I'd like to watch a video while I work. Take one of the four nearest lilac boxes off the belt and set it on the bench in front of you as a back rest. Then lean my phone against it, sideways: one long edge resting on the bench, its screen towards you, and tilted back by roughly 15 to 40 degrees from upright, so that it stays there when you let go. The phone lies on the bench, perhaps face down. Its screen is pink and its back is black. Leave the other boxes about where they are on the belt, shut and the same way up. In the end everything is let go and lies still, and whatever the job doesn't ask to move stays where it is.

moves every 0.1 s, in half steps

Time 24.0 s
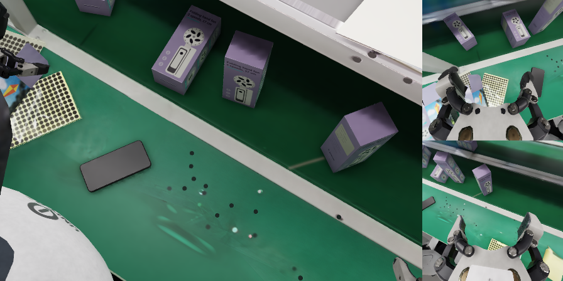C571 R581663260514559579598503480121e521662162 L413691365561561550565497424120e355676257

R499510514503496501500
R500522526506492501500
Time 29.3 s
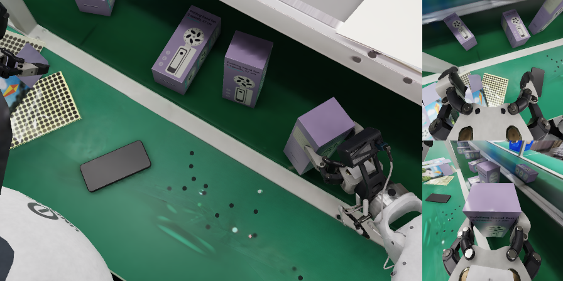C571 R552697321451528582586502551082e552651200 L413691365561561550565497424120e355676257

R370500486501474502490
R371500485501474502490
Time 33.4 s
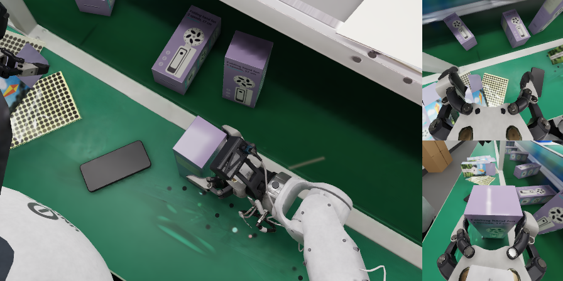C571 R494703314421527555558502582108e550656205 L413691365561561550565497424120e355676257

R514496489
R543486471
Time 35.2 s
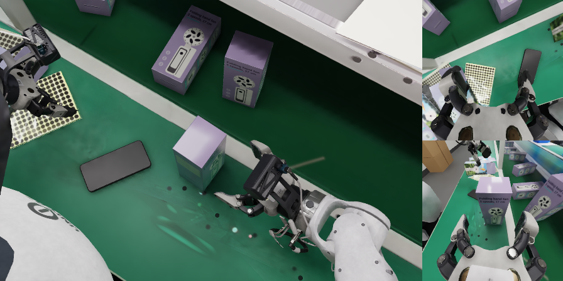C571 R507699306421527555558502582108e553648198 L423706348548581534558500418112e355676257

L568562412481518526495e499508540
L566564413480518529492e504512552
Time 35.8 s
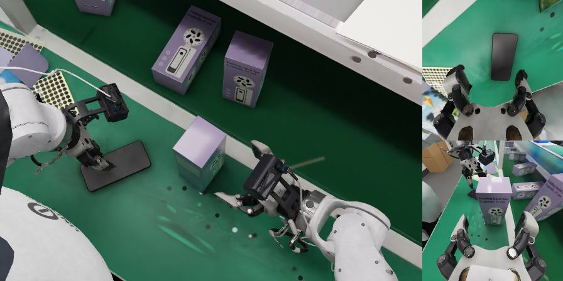C571 R507699306421527555558502582108e553648198 L442724322527596509545496411100e356679279

L525538461494514520500e485460675
L521526473497512514500
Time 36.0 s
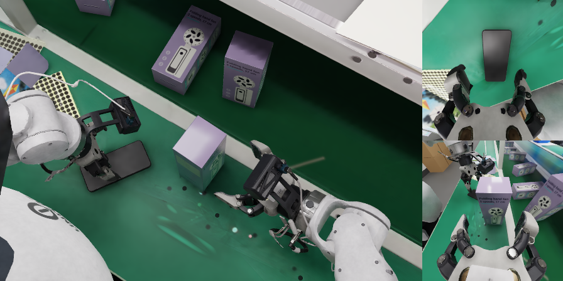C571 R507699306421527555558502582108e553648198 L444728319521598506542496409097e355675294

L515516486499508510500
L507508493e510490539
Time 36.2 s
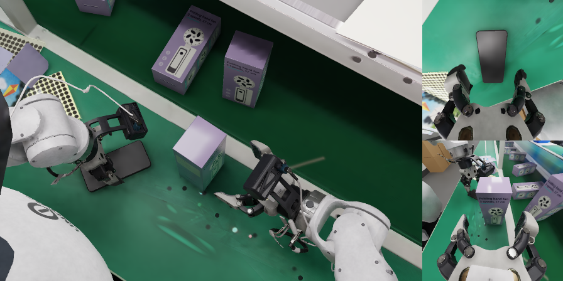C571 R507699306421527555558502582108e553648198 L446729317519598505540497409097e356675299

hold
hold
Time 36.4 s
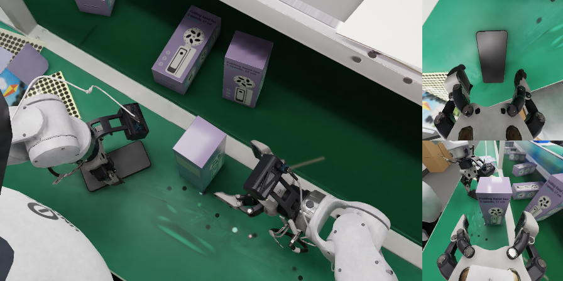C571 R507699306421527555558502582108e553648198 L446729317518598505540497408097e357674301

hold
hold
L502506499
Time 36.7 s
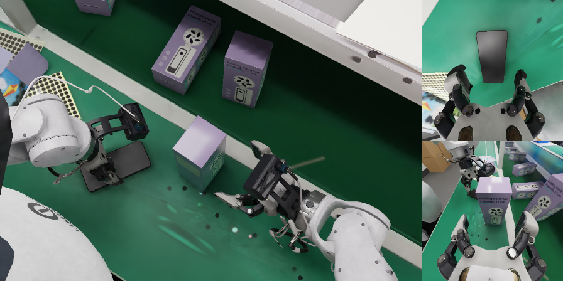C571 R507699306421527555558502582108e553648198 L446730317518598505540497408097e357674301

L502510499
L503524498500498500500e499492517
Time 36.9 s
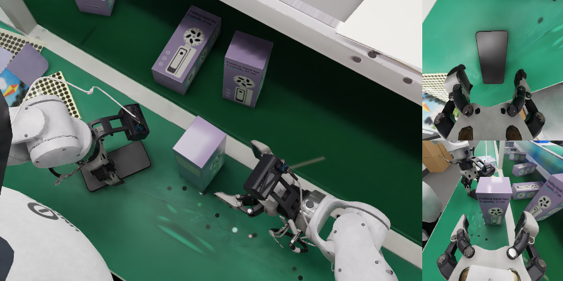C571 R507699306421527555558502582108e553648198 L446731317518598505540497408097e357673302

L503536498e500492519
L498540501
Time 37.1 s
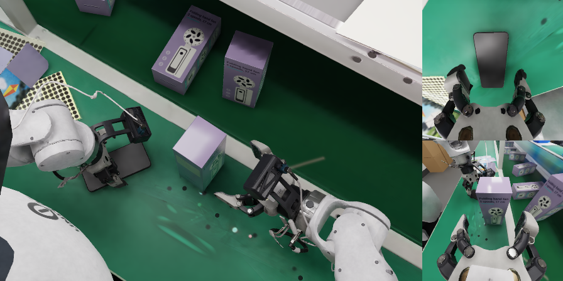C571 R507699306421527555558502582108e553648198 L447734317519598505541497409097e357673303

L500538500
L501528497
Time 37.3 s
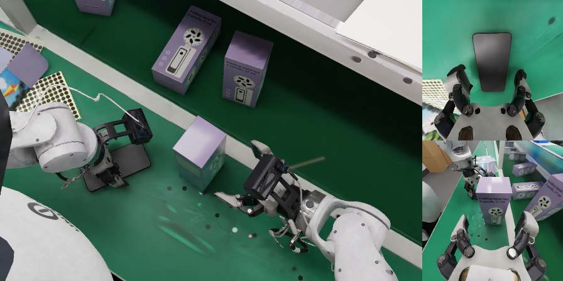C571 R507699306421527555558502582108e553648198 L447738317518598505541498409097e357673303

L500518496e500492516
L501508497500500500460e500490519
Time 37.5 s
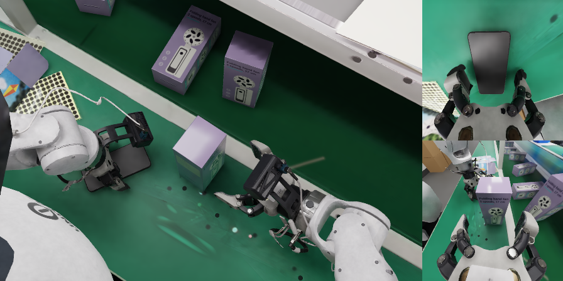C571 R507699306421527555558502582108e553648198 L447740317518598505541497409091e357672304

L498502504500500500460
L498500501500500500460
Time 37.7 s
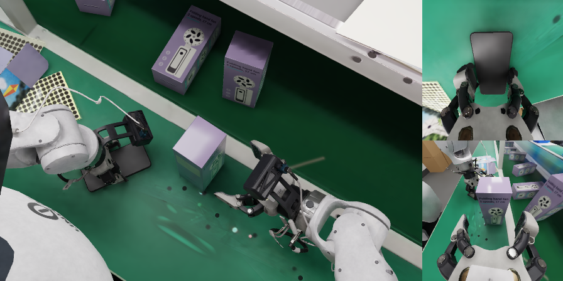C571 R507699306421527555558502582108e553648198 L447740317518598505541497409067e357672305

L499500498500500500460
L499500498500500500460
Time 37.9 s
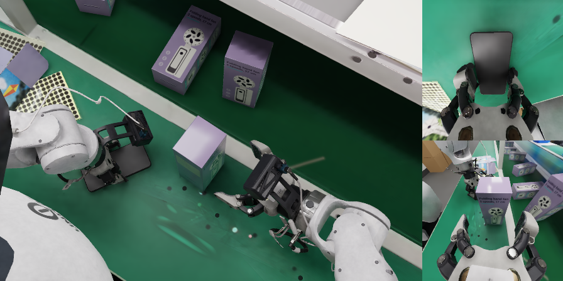C571 R507699306421527555558502582108e553648198 L447740317518598505541497409067e357672305

L499500498500500500460
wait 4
R497498495504496495500 L500488500
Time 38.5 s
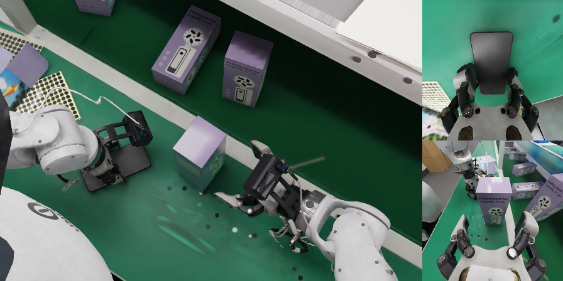C571 R507699305421527555557501582108e553648198 L446739317518598505541497409067e357672305

R494494490508492490500 L500476500
R486482481515482482485 L509442495493502497490
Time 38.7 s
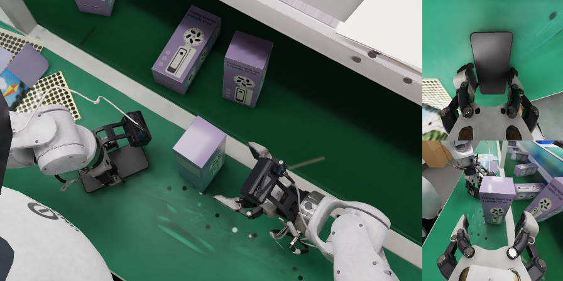C571 R506699304420529552554496584106e553647197 L446737316518598503541496409067e356671306

R479476473521474473485 L518414491489504493490e501474544
R474470469524470471478 L541406475475514482490e503472547
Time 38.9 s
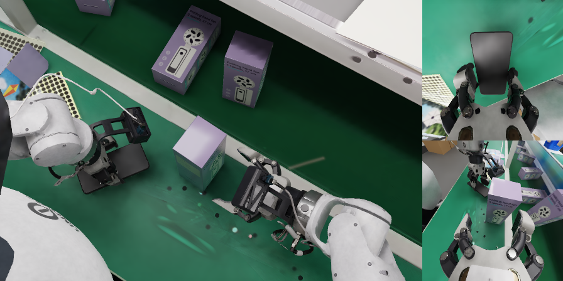C571 R504697302419533548547487587095e554646197 L447730314519598499540491409067e356670309

R473470467526470470486e512464493 L553414460461524475490
R473468467528470469480e512462493 L559420455454524472490
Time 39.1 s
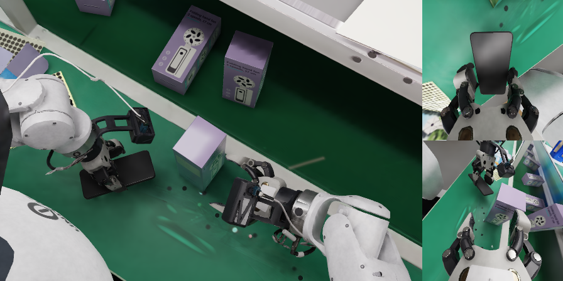C571 R501693298418539542532471590080e555642196 L453720306528593476527469409067e357668312

R474470465525468468487 L560422456453522473490
R472470466525468468480 L561424451452522471490e531494528
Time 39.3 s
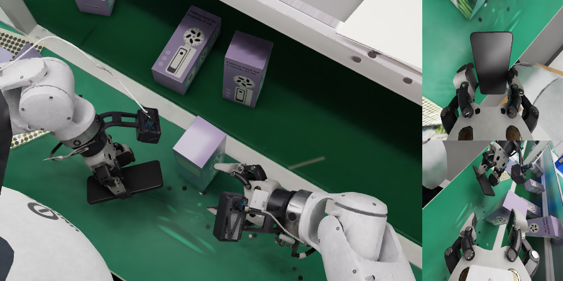C571 R498691294418545536517460590069e556639195 L460713300534583457515450415067e360668313

R472470466525468468486 L560426452452522471490e535492535
R473470467526470470480 L554432458455524476490
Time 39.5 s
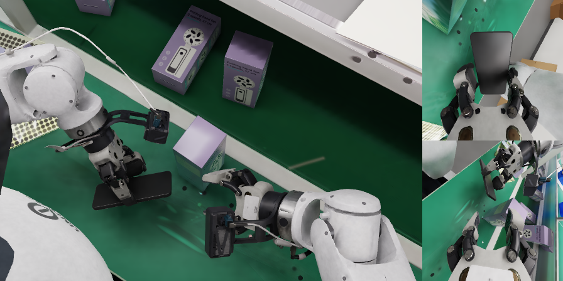C571 R495688290420552531502451587057e556637193 L465706294537571440502435424067e363668316

R476472468524472471487 L556432454455522476490
R481478477517478478488 L543448467467514480490
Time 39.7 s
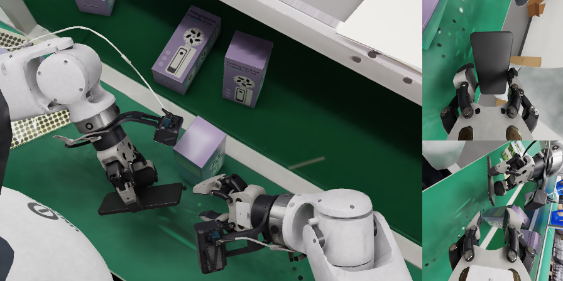C571 R493685287423557528489444582047e556635192 L470699289537558427492424435067e368670316

R487484487511486487495 L528466481478510488490e523486526
R496494493506494494500 L515482493490506495490e509480530
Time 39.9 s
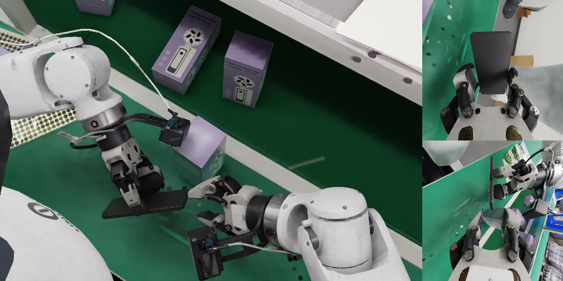C571 R491684286424559527484442580043e556634192 L472697286537551422487420441067e370669318

R498498497 L506496506
L502498503
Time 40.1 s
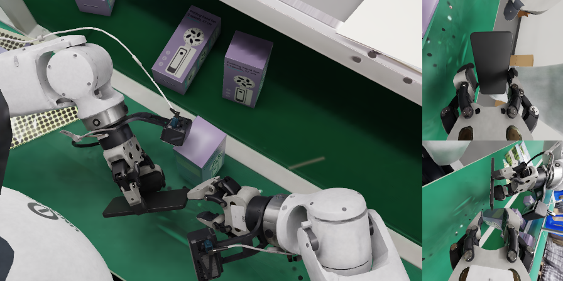C571 R491684286424559527483442580043e556634191 L473697287536551422487420441067e371668319

hold
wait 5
R490508504
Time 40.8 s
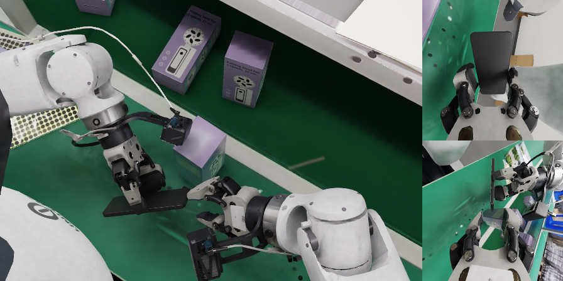C571 R491684286424559527483442580043e556634192 L473696287536551422487420441067e371668319

R480516505
R463526509
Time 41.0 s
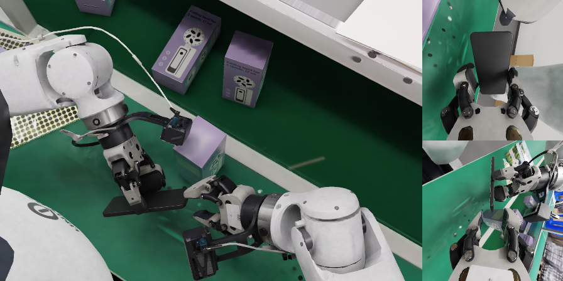C571 R489686287425560528483442579043e556636193 L473696287536551422487420441067e371668319

R452534510
R460526508
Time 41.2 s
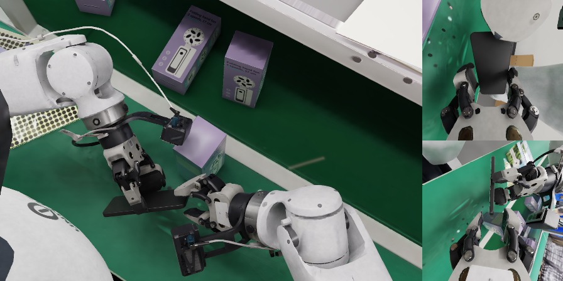C571 R486689288425560528483442579043e556638195 L473696287536551422487420441067e371668319

R473516502
R489508502498500501460
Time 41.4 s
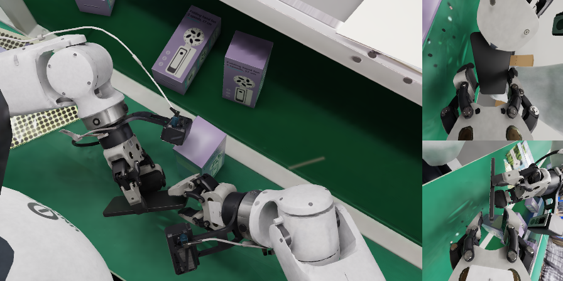C571 R483691289424559527483442579037e556639197 L473696287536551422487420441067e371668319

R494504499498500501460e503494505
R497502499498500501470e502492503
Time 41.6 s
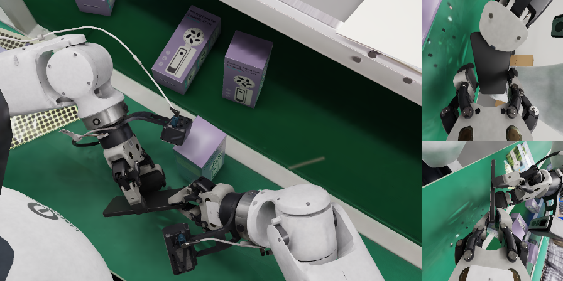C571 R482691289424559527483442580011e556639197 L473696287536551422487420441067e371668319

R501500502500500500490
R501500502500500500492
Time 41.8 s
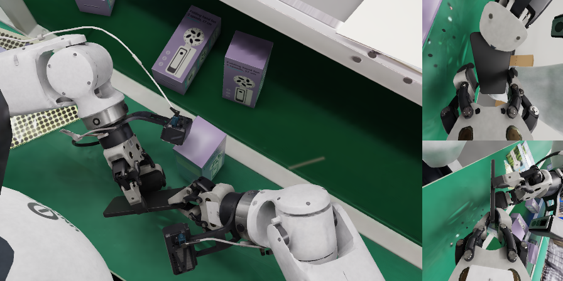C571 R482691289424559527483442580009e556639197 L473696287537551422487420441067e371668319

R503500501500500500492
R502500499500500500492
R500500500
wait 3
L500500500500500500524
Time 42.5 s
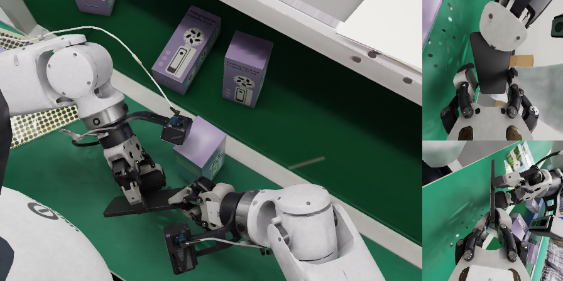C571 R482691289424559527483442580009e556639197 L473696287537551422487420441068e371668319

L500500500500500500524
L500500500500500500521
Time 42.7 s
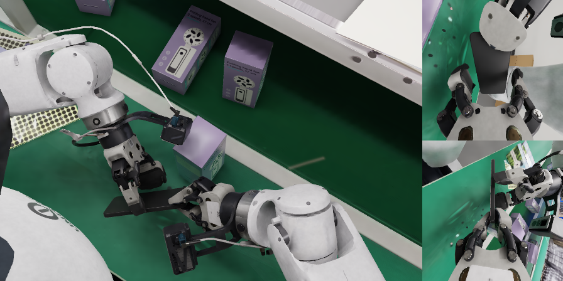C571 R482691289424559527483442580009e556639197 L473696287537551422487420441087e371668319

L500500500500500500505
hold
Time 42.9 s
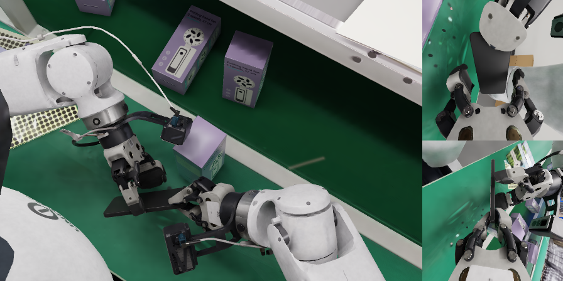C571 R482691289424559527483442580009e556639197 L473696287537551422487420441090e371668319

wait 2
L497490514
L493480528
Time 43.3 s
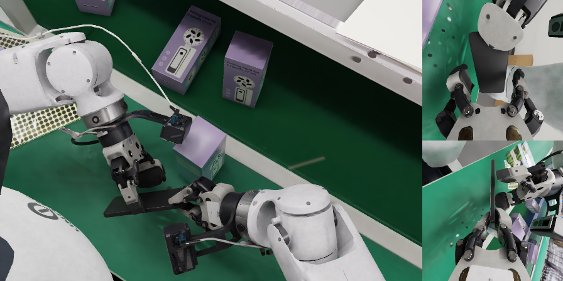C571 R482691289424559527483442580009e556639197 L472695288536551422486420442090e370667320

R503506501495504503492 L480470552e479458539
R503510501491508505492 L466462568e467444546
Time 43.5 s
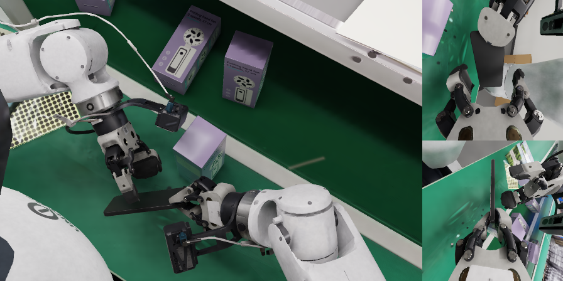C571 R483691289424559527485443581009e556639197 L470691293536550421486419443090e368663323

R507526500480516510492 L442474570
R509536499471520513492 L428486558
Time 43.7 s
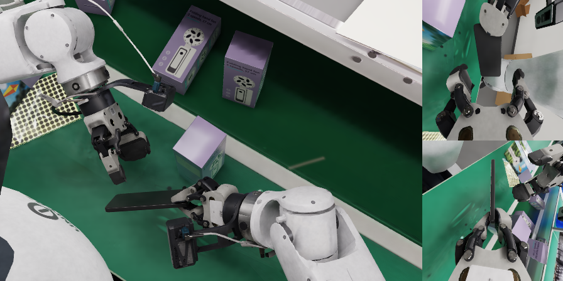C571 R484694289423558527493450586009e556640197 L464688300537550422486420442090e363658326

R514548501464526517492e501504509 L419490552
R514552501460530520492e501506509 L420490549e429434511
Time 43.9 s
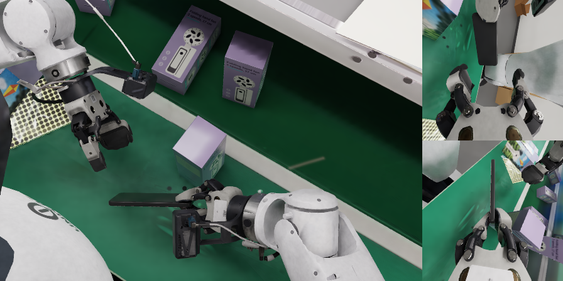C571 R485699289422556528505462592009e556640198 L456686304537550422485420442090e357654326

R517554501459532518492 L422490548e432426511
R514554501459532521492 L423494550
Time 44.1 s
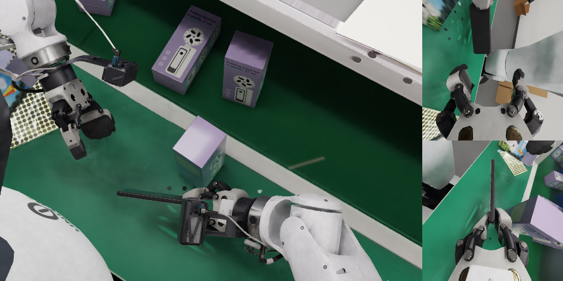C571 R487704290422555529519476595009e556642199 L448685309537550422486420442090e350647327

R513556499457532522492 L444496534
R516556500456532520492 L464498525
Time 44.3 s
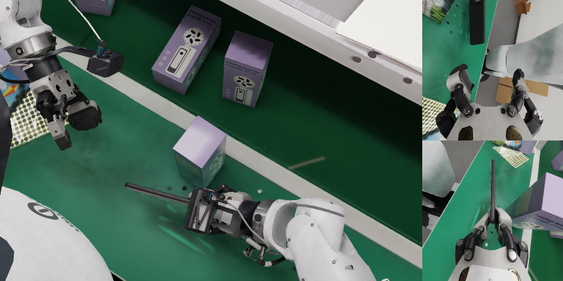C571 R489710290421553530532493595009e555644200 L443684312537551422486420441090e347643327

R513554499459530521492 L483500510e485466507
R513554499459530521492 L491502505e490466511
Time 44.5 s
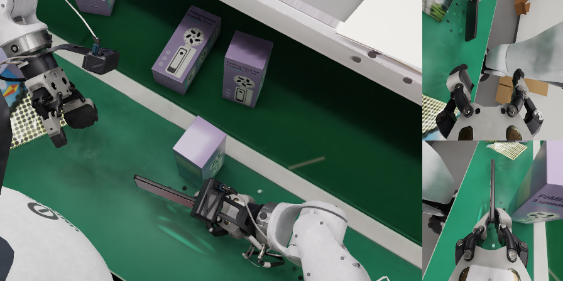C571 R491715290420552531542510590009e555645201 L442684313537551422486420442090e346641328

R513554499460530520492 L495504503
R514552501462528519492e498508520
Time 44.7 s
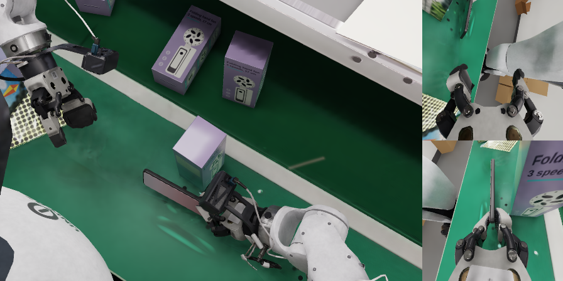C571 R493720291420550533550526583009e554647202 L442684313536551422486420441090e346639328

R509540499472520512492e500502519
R507526500483512506492 Le498478508
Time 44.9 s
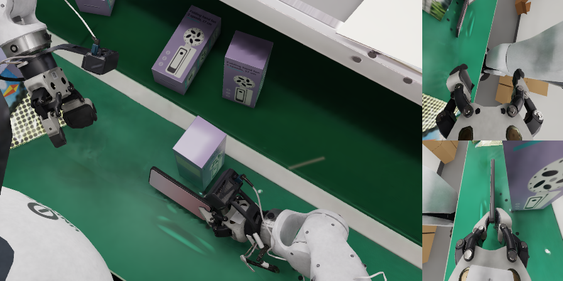C571 R494724290421551534554535576009e554647204 L442684313537551422486420442090e346639328

R502510499491506505492 Le498478508
R500504500
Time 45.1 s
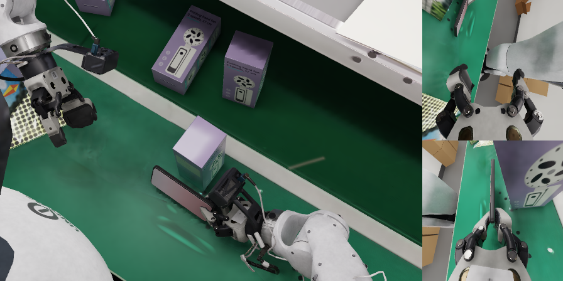C571 R494725290421550534556537574009e554647204 L442684313537551422486420441090e345637329

hold
R494498499
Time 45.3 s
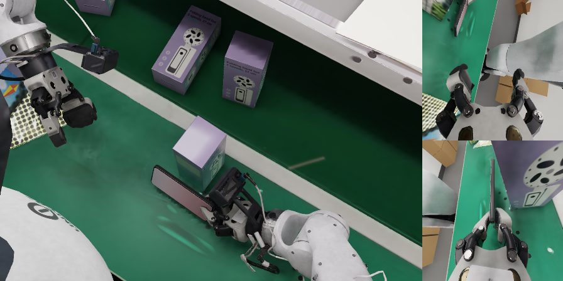C571 R494725291421550534556537574009e554647204 L442684313537551422486420441090e345637329

R496498498
R496500498
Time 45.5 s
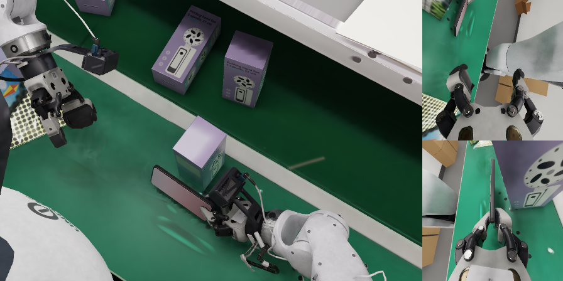C571 R494725291421550534555537574009e554647204 L442685313536551422487420441090e345637329

hold
hold
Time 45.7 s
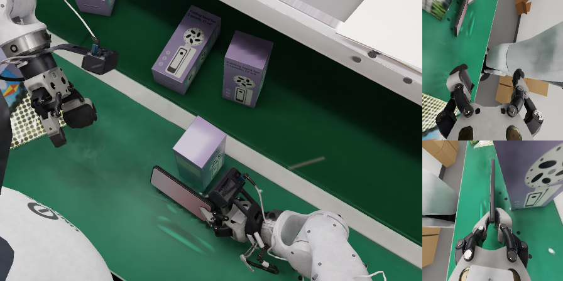C571 R494725290420550534555537574009e554647204 L442685313537551422487420441090e345637329

hold
hold
R505508509
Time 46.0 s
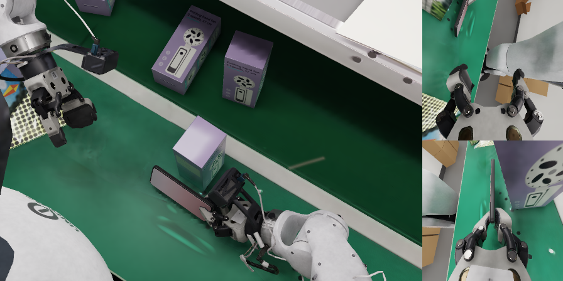C571 R494725291420550534555538575009e554647205 L442685313537551422487420441090e345637329

R510516517
R515526521
